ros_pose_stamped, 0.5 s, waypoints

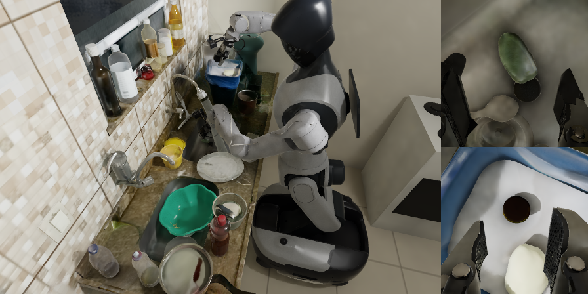R 496 -400 405, 39 27 -88, 57 -83 0, 44. L 503 -121 84, 39 -28 -88, -58 -81 0, 58. Camera 136 983 1129, 17 -69 -71, -97 -25 1
right_pose: {position: {x: 0.4963, y: -0.4004, z: 0.4049}, orientation: {x: -0.926, y: -0.287, z: -0.235, w: 0.072}}
right_gripper: {position: 0.0435}
left_pose: {position: {x: 0.5026, y: -0.1206, z: 0.0843}, orientation: {x: 0.923, y: -0.295, z: 0.236, w: 0.077}}
left_gripper: {position: 0.0580}

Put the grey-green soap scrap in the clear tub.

right_pose: {position: {x: 0.4964, y: -0.4004, z: 0.4051}, orientation: {x: -0.926, y: -0.287, z: -0.236, w: 0.072}}
right_gripper: {position: 0.0445}
left_pose: {position: {x: 0.5019, y: -0.1255, z: 0.0182}, orientation: {x: 0.910, y: -0.295, z: 0.278, w: 0.092}}
left_gripper: {position: 0.0653}
